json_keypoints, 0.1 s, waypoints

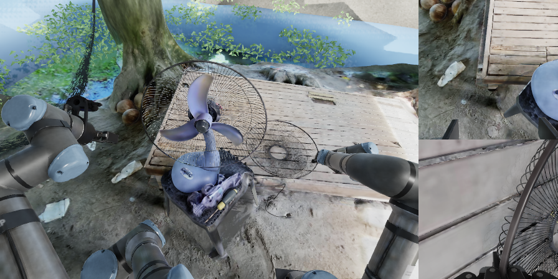R 662 -587 50, 31 43 -85, 23 83 51, 5. L 366 406 508, 47 0 -88, 1 -100 0, 87. Camera -55 1 1068, 63 4 -77, 8 -100 1
{"right": {"points": [625.3, -639.2, 151.7, 659.3, -597.3, 43.8, 664.9, -576.7, 56.4]}, "left": {"points": [310.4, 406.2, 614.2, 366.8, 352.7, 508.3, 366.1, 459.7, 507.9]}}

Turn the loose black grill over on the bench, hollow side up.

{"right": {"points": [624.3, -640.0, 147.0, 654.8, -611.1, 31.1, 667.6, -564.1, 60.0]}}
